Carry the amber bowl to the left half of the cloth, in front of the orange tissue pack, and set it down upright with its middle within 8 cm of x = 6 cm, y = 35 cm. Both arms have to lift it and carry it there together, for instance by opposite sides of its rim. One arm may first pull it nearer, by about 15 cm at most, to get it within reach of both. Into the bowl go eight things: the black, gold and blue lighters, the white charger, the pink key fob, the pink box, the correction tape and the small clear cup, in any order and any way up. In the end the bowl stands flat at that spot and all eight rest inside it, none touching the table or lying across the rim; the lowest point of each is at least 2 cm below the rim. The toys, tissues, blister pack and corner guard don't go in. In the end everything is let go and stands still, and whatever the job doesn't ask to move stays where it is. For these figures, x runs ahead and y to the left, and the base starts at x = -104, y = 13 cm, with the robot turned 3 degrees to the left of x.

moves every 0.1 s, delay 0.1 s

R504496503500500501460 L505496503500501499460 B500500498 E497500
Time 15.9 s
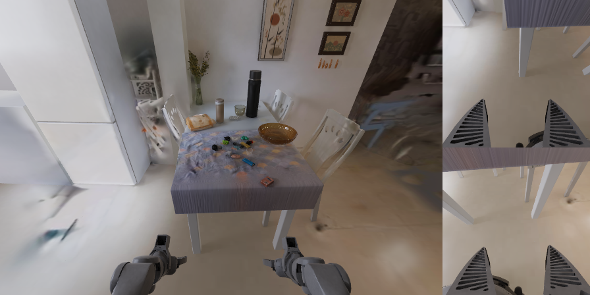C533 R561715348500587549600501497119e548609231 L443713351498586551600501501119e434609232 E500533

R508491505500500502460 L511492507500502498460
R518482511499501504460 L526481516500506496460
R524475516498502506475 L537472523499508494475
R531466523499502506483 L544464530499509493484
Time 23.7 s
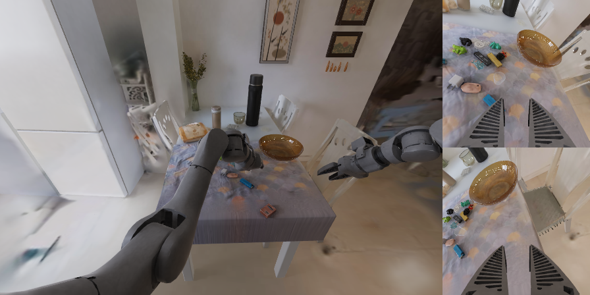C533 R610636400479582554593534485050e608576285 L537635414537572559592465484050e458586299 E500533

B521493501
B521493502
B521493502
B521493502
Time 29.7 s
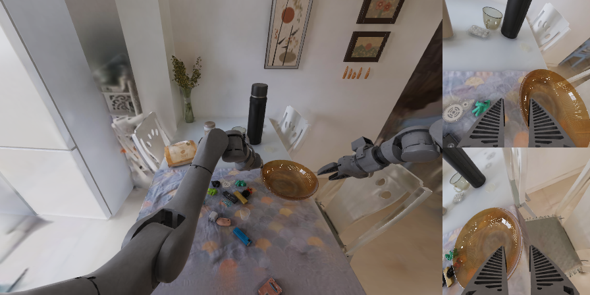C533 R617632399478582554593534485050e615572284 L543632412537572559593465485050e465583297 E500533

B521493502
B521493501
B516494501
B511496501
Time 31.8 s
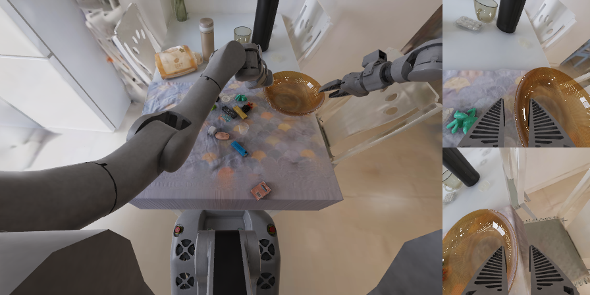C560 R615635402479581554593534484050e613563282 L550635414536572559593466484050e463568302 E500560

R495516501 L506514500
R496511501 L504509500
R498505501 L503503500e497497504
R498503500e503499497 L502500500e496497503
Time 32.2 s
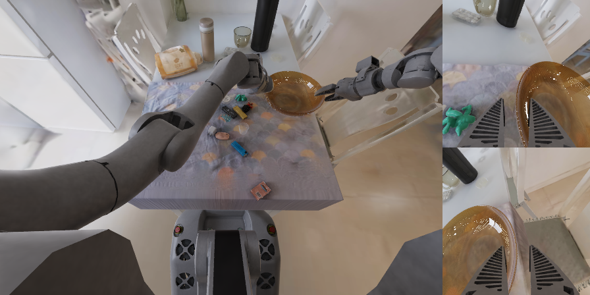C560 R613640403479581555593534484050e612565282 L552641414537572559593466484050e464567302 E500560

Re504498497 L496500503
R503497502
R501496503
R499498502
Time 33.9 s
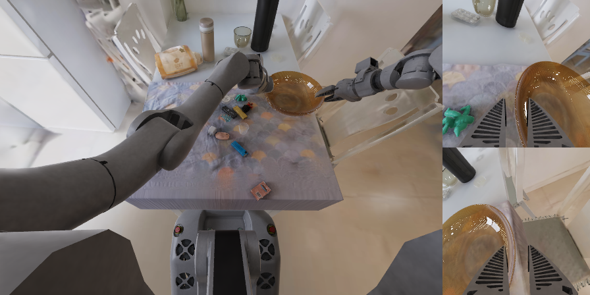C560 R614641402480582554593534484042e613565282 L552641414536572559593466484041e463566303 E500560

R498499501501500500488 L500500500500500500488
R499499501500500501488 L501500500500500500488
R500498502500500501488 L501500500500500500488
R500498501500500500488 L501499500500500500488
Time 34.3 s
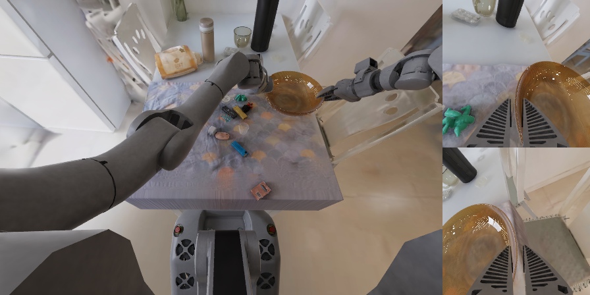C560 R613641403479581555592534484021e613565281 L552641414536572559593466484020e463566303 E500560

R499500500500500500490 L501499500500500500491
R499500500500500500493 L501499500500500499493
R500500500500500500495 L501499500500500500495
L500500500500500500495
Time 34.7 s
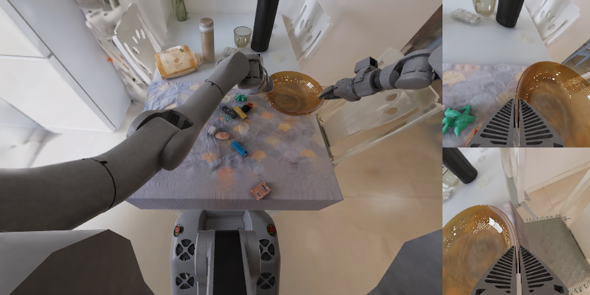C560 R613641403479581555592535484005e613565282 L552641414536572559593466484006e463566303 E500560

L500500500500500500495
L501500500500500500504
R499496500500500499504 L499496500
R498492500 L497492500
R491478500 L491478500
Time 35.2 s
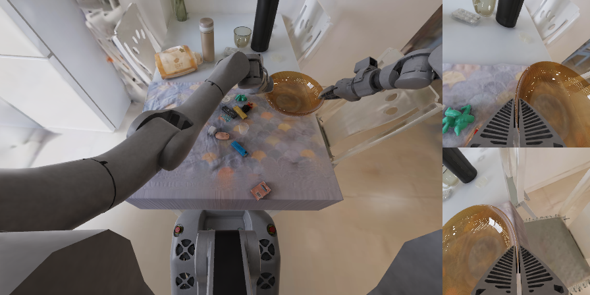C560 R613640403480581554593534484004e613565281 L552640414536572559593467484006e463567303 E500560

R486467501500499501500 L486467499
R473464501 L472464498501499499500
R462465501500498500500e501498501 L461467496501498499500
R450479500501496500500e499503498 L448481495501497500500e471518486
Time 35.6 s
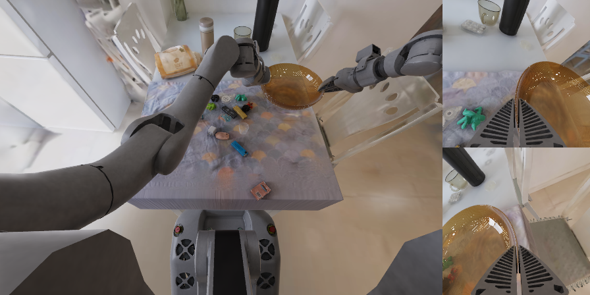C560 R607630402479582554593534484004e613564282 L546630413536572559593466485007e459570301 E500560

R446489501501496499500 L444491493500497500500e468518484
R442495502 L439498493500497501500
R440498502501497500500 L438501494500497501500
R440500502501497501500e488509504 L439502493500497500500
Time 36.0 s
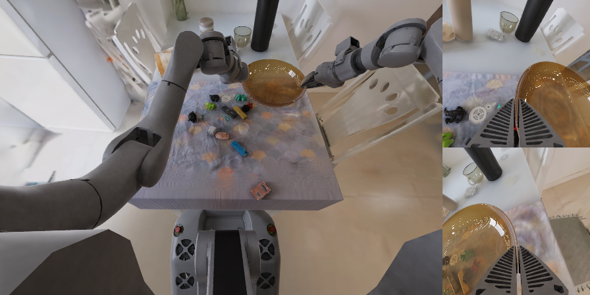C560 R583625402477582553594534489004e609568282 L522624410533572561593466489006e447578293 E500560

R440499501500497501500e488507505 L439501492501497500500
R442495503501497500500 L441499492501497500500
R442494504 L441499493500497500500
R442495504501498500500 L440500493500497500500
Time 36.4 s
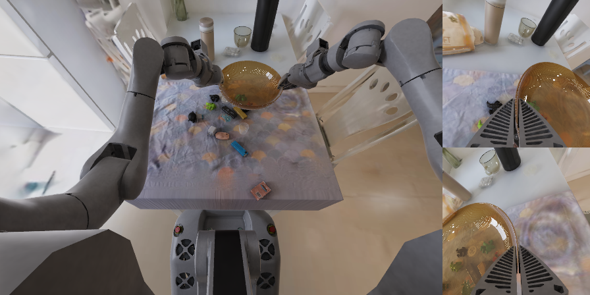C560 R562626401474582551594534493004e604571284 L501625407531572562594466493006e436582286 E500560

R441495503501497501500e481503513 L440500492500497501500e460496482
R441494504501497501500e482500514 L440500492501497501500e456492482
R441492505501498501500 L438498494501497500500
R440492504501498500500 L438498494501497500500
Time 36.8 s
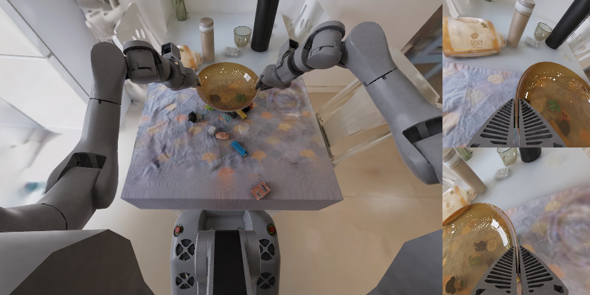C560 R539627400472582550594534496004e595574288 L477625404528572563594466497006e422581279 E500560

R440494504501497500500 L439499493500497500500
R441493505502497500500 L441499492500497500500e459479480
R442492506502498500500e484487521 L441499492e456474479
R442492506501498500500e480486522 L440499492500498500500
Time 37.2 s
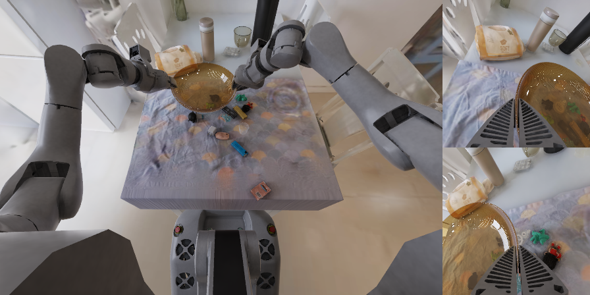C560 R512627399470582549594533501004e584573295 L450625401525572565594466501006e407575270 E500560

R442490507501498501500 L441497493500497500500
R441491506501498501500 L441498492500497500500e469472480
R440494504501497500500 L440500492500497500500e469467479
R442503504502497500500 L441509492501497500500
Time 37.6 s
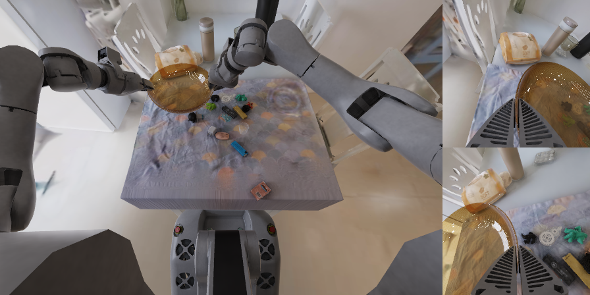C560 R488627399468582547594534505004e573570301 L427625398523572565594466505006e395566263 E500560

R444512504 L444517493501497500500
R459523503501499500500 L459528493
R471526503e478496501 L471531496
R484522503e488497501 L485525498500499500500
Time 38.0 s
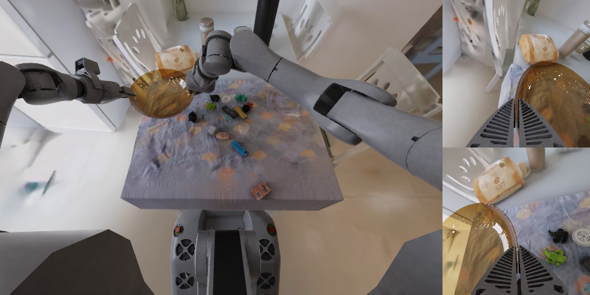C560 R469635399467582547594534508004e559569303 L408633395520572566594466508006e389559257 E500560

R492512505500500501500 L491516500
R497505506 L496508501
R498503504 L498506500
R499500503 L499502501
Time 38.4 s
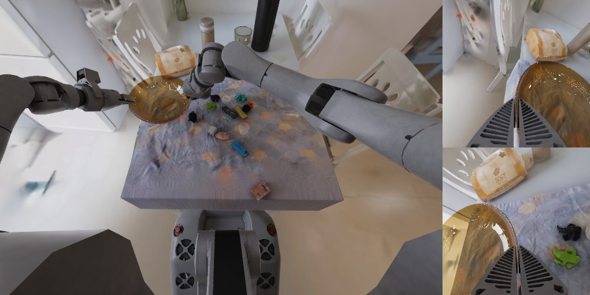C560 R466641399466582546593535508004e556568303 L404640395520572566594466509006e389559257 E500560

hold
L500502499
L500502499
hold
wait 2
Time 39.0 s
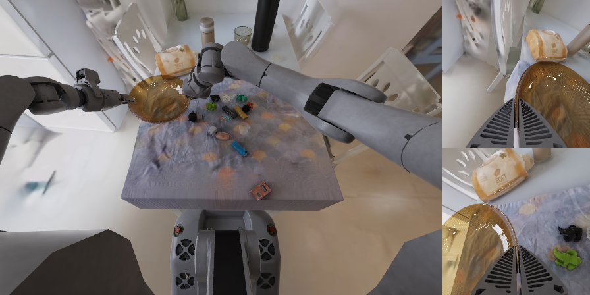C560 R466640400466582547593535508004e556568303 L404640395520572567594466509006e389559257 E500560

hold
hold
hold
R501500501501500499540 L500501499500500500539
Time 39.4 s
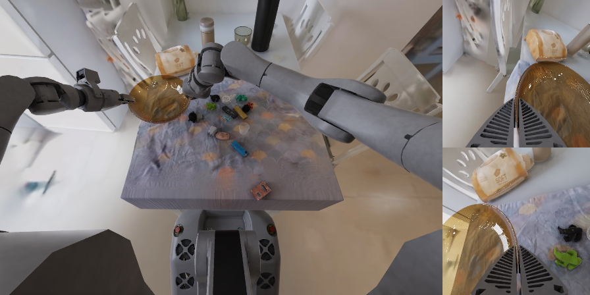C560 R466640400466582547593535508004e556568303 L404640395520571567594466508006e389559257 E500560

R501500501501500499540 L500501499500500500539
R500500500500500500527 L500500500500500500525
R499500500500500500507 L500498502500500500505
L500498502
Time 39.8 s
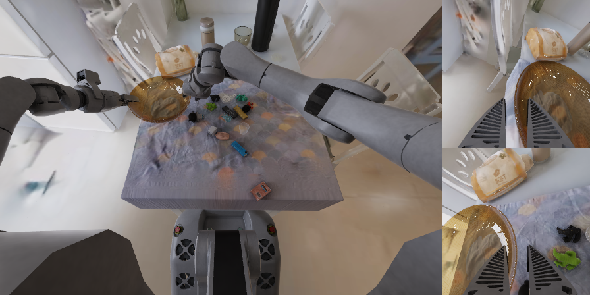C560 R466641400466581547594534508042e556568303 L404640394520572567594466508043e389559257 E500560

L500498502
L500498501
L500498501
R502492500 L498491501
R505484501 L495484500
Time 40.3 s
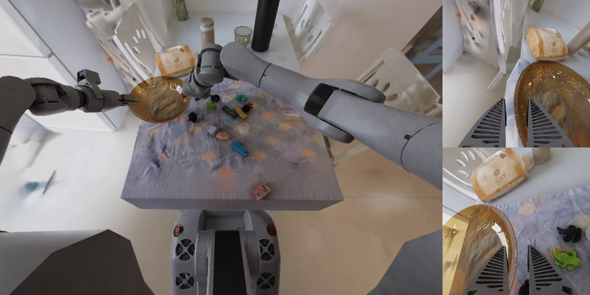C560 R466641400467582547594534508043e556568303 L404640394520572566594466509043e388559257 E500560

R515468497 L497465502501501500500
R524456492499498501500 L499453501500502501500
R539459483498496500500 L528462505499510504500
R551467476497495499500 L557477509498518506500
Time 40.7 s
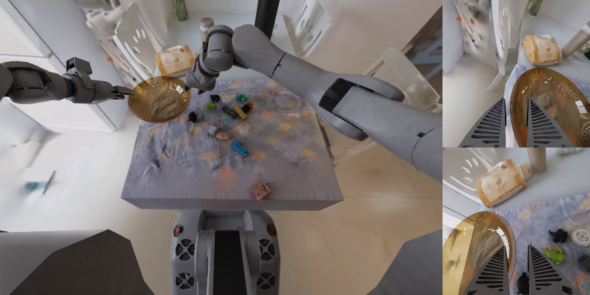C560 R471630399466582547594534508043e562567305 L403630394521572566594466508043e387556257 E500560

R560484470496493498500 L570482512498522507500
R569493474496493497500e570479494 L567478516500521508500e505477542
R569502471495492497500e565479488 L567478517501521507500e508477543
R569504471495491497500 L566475518502521507500
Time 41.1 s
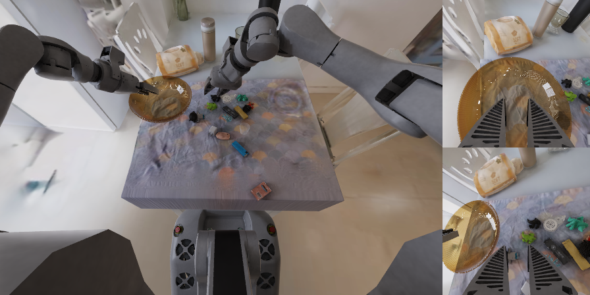C560 R494622385463585537593534516043e589561303 L433628395532579552595476479043e389549274 E500560

R568506468494491497500 L568476518502521507500
R567505467494491498500 L573478517502521506500
R567504467494491498500e542477478 L573484517503520506500
R567506465494491497500e537477478 L573490516503520506500e531475546
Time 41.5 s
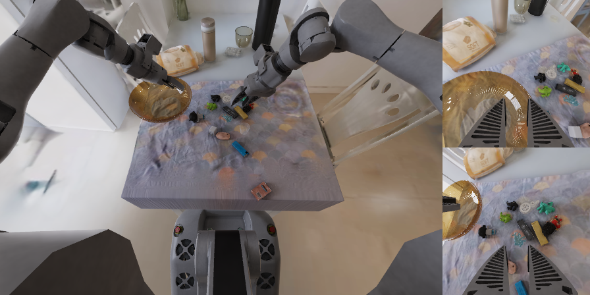C560 R520624373461589525591533525043e608554296 L460625399537583541586486451043e398543292 E500560

R567500467494491496500 L573502515503520506500e536477544
R567498467494491496500 L567504521505519506500
R567492469495492497500 L565511516505518504500
R567490467495493497500 L561513513504516503500
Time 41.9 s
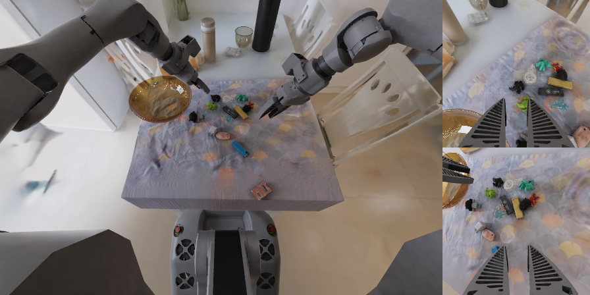C560 R545625360462592513588532534043e620547288 L486631403539586532570495429043e412537308 E500560

R557492470495494497500 L544510510503511502500
R547494473496495497500 L532503507502507501500
R531494483498496498500 L516500504501503500500
R520491493499497498500 L507497503
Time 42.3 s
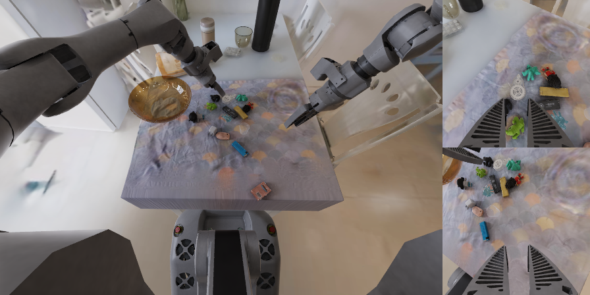C560 R565623348464593504587532539043e626540281 L501636405540587529560499420043e424535315 E500560

R509493499 L502497502
R503492504 L502497502
R501497500 L502497502
R501499498 L501497502
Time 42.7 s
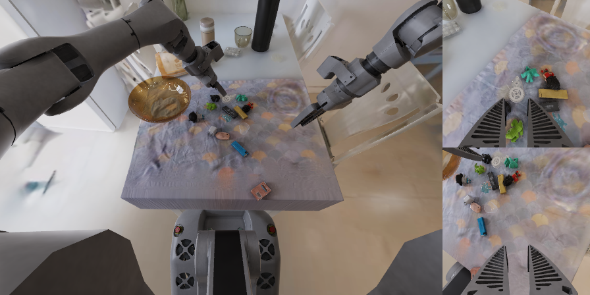C560 R569622348465594503586531541043e628536281 L502636406540587529560499420043e425535315 E500560

R501499498 L501498502
R501499498 L501498502
R501499498 L501498501
L502498501
L502498501
L501498501
L501498501
L501498501
L501498501
L501498501
L501498502
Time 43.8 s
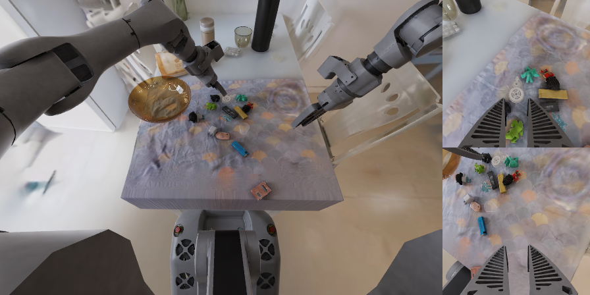C560 R569621347466594503586531541043e628535281 L502636406540587529560499420043e425535315 E500560

L500498502
L503504503501501500525
L506509505501501500525
L512521508500501500514
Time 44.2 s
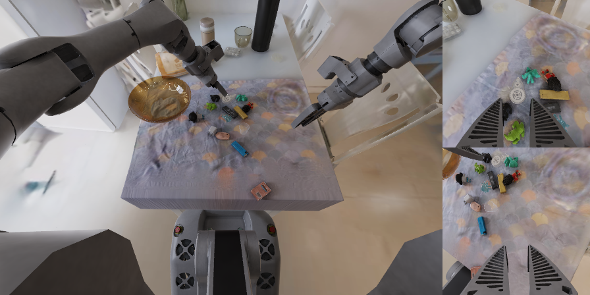C560 R569621347466594503586531541043e628535281 L502636407540586530559500420060e427535316 E500560

L516531510
L518529509
L516523506
L512515503
